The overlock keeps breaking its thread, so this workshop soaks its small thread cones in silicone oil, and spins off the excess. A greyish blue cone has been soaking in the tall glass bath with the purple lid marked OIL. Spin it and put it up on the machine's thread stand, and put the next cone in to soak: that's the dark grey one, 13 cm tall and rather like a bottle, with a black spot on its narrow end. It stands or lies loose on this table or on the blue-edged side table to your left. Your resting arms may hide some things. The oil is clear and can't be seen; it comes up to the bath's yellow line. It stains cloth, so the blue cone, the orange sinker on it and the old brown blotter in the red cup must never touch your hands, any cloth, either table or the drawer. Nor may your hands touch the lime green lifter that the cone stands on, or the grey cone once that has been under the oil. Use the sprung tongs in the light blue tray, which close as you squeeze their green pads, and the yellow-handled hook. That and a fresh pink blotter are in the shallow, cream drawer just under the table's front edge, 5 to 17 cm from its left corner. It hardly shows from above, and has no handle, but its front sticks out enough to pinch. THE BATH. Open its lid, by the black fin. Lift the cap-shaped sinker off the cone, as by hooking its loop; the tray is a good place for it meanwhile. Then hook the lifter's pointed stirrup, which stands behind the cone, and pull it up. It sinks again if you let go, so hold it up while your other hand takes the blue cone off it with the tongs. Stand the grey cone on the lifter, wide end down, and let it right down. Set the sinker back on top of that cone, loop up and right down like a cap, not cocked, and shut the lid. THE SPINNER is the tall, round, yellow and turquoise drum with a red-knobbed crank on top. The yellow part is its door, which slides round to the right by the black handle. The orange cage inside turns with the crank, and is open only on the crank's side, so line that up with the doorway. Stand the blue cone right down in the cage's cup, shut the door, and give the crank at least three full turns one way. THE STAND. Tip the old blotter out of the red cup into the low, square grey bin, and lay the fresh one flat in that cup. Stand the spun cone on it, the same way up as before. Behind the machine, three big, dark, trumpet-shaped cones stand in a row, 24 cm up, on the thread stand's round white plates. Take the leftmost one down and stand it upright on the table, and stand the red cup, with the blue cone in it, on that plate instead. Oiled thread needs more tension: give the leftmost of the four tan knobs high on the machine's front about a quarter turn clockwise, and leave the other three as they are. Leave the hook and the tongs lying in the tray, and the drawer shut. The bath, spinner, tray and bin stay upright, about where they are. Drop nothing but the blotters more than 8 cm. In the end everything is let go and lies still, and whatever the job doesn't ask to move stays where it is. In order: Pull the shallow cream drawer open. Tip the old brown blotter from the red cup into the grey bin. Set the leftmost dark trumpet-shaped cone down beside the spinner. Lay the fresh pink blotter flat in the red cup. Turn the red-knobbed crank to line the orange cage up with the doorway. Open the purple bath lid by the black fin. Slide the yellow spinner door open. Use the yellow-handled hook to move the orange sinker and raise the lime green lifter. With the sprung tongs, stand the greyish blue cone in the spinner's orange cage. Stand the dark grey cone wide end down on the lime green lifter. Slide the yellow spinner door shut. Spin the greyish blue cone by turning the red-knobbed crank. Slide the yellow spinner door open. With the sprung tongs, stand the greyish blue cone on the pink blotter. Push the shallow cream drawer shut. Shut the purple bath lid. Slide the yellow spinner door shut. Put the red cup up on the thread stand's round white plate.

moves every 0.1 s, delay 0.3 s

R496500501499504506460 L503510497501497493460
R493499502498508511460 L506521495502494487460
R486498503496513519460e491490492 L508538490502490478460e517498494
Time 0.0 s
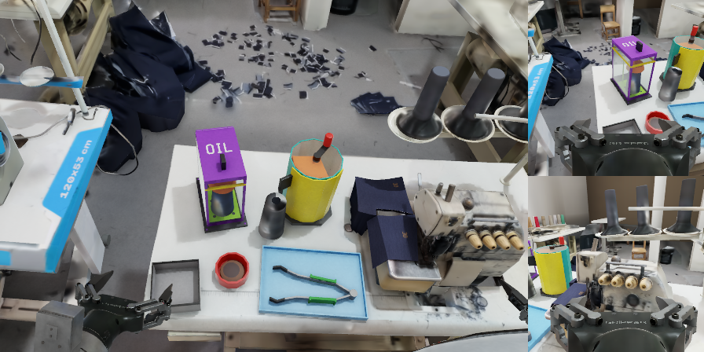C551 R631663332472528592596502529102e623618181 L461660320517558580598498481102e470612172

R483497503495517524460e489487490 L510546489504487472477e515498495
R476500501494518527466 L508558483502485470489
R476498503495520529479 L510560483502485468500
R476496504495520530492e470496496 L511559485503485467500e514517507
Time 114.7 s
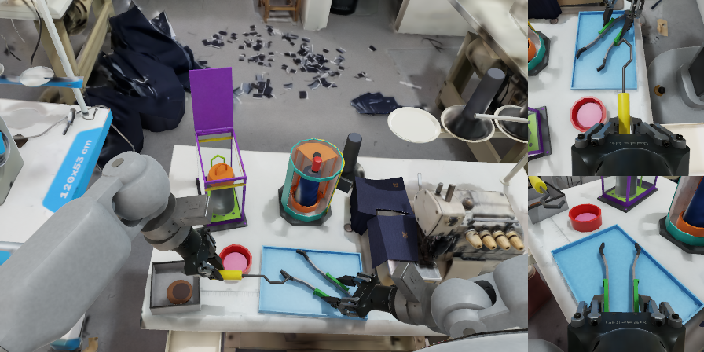C551 R551711339445572541560500580051e662597313 L493689335543590500496502400018e422619254

R496482510501514501500
R492487513502522502500e490530497
R490490517503529503500e479545498
R487494514502532504500
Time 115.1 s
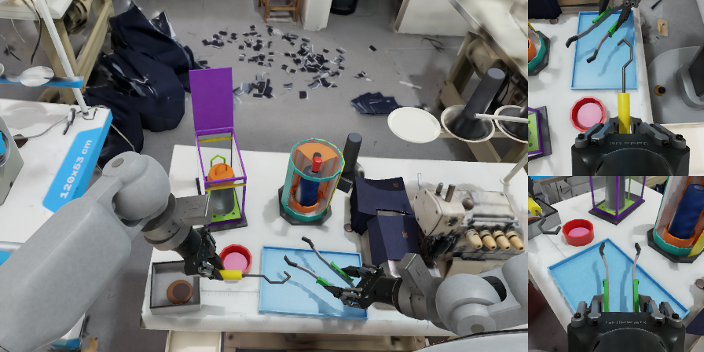C551 R552703342449571548568499574051e663597312 L493689335543590500496502400018e422619254

R487494517502533504500
R490497509501518503500
R493500501500504501500e493513496
R501502500e502505495
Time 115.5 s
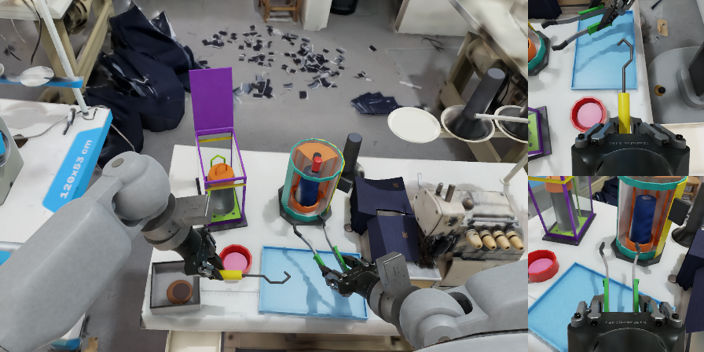C551 R550698351473567569593498538051e655611313 L493689335543590500496502400018e422619254

hold
hold
hold
R497501511500505500500
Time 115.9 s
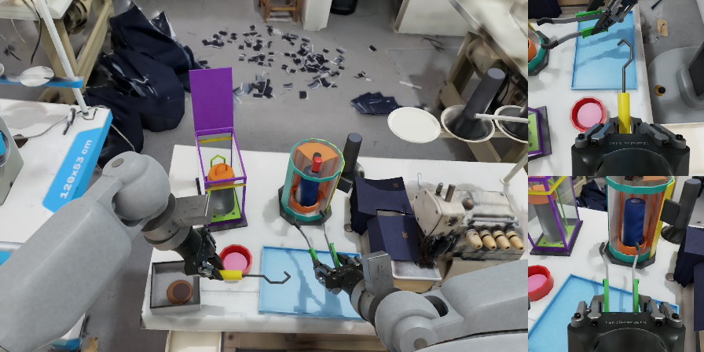C551 R547698352479567571596500529051e648618313 L493689335543590500496502400018e422619254

R494501522499510501500
R489498530499512501500 L513508498e498495506
R490499532499513500500 L526515497e502500511
R490499528500511501500e478515501 L540524492498501500490
R493500525500508501500e483514498 L553529493
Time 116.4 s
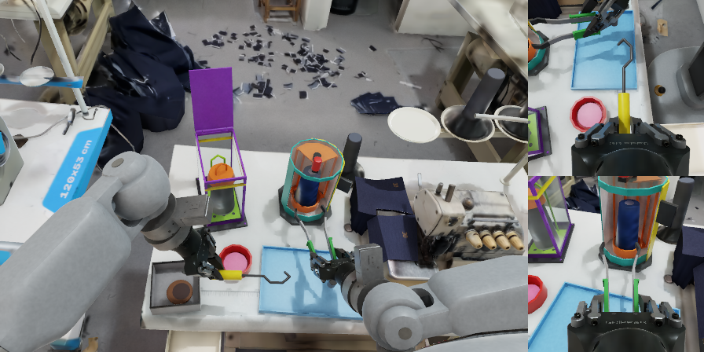C551 R546698358485568572598500520051e644620314 L494689335543590501496503400018e422620255

R496502522499507500500 L551528493498501499490
R497500522500507500500 L543525494e520519515
R496499522500506500500 L529521498e514511512
R496500523500506500500 L520518497
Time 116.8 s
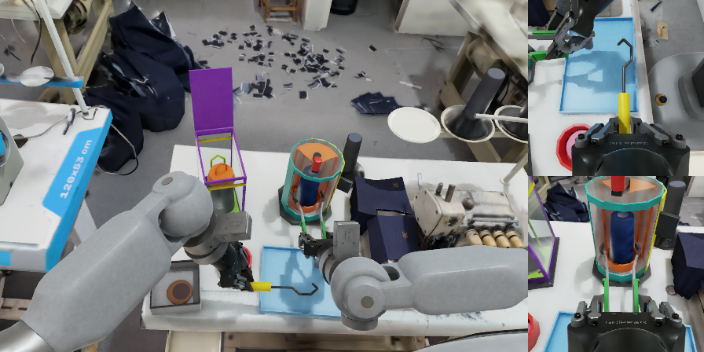C551 R543698369495568573600501505051e635625315 L511700333543590498495501400018e428626260

R497498515500504500500 L509515500
R499499505 L505513500
Re500503497 L500508500
L500504498
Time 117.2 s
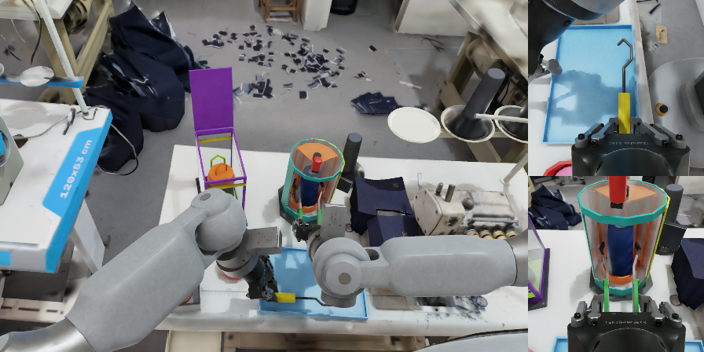C551 R541698377501568573600501497051e630626317 L523708332543590498495500400018e434632264

hold
hold
hold
hold
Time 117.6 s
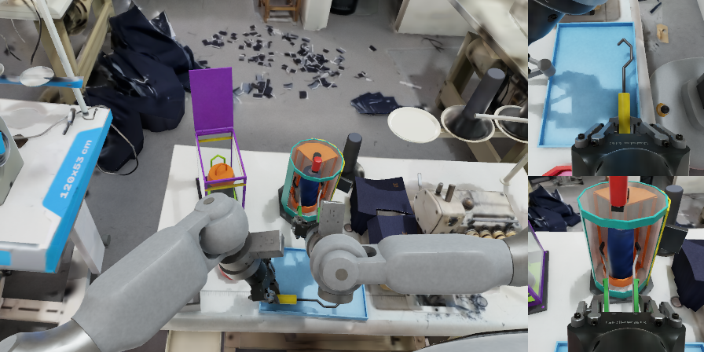C551 R541698377502568573600501496051e629626317 L524710332543590498495500400018e435633264

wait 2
R500500500501500500490 L500500500499500500514
L500500500499500500513
R500501499500500500460 L500499501500500500511
R500500500500500500460
R500500500500500500460 L497492500
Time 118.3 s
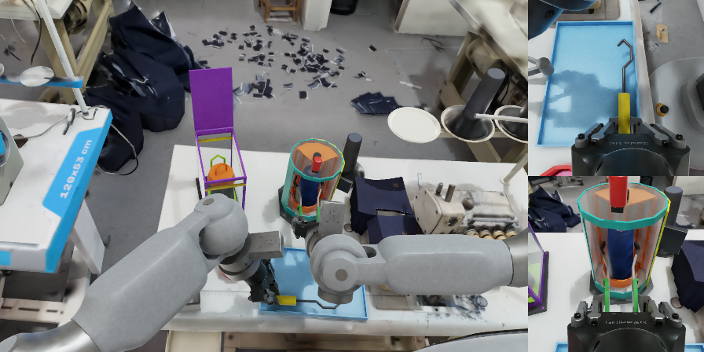C551 R541698378502568573600501496048e629627317 L523711332543590497495500400022e435633264

R500500500500500500460 L493484501
R500494500500500500460 L487476502501499499500
R500488500 L484471500501497499500
R500483502 L479481485503489497500
